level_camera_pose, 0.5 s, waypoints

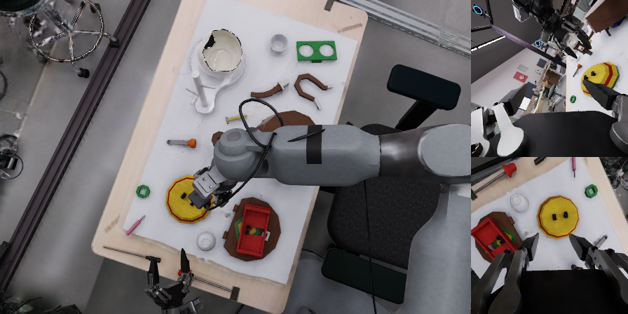R -72 930 29, -27 95 -18, -67 -5 74, 62. L -158 868 -115, -11 -2 99, 51 86 7, 100. Camera 1037, 1 99 13, 100 -1 0
R482733257473595482433495574062 L460717221489498599551586507100

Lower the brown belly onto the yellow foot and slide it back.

R469740254487598483421500561062 L484712236512500599518598497100
